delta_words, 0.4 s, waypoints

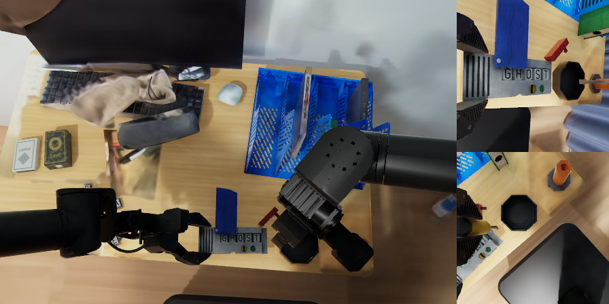R 124 864 128, 0 100 0, -70 0 -71, 22. L -56 1023 133, 64 77 0, 1 0 -100, 64. Camera 1071, 0 94 34, 100 0 0

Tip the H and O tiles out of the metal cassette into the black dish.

R right 0 tipaway 0 close 22 L right 14 up 8 away 1 cw 1 close 41
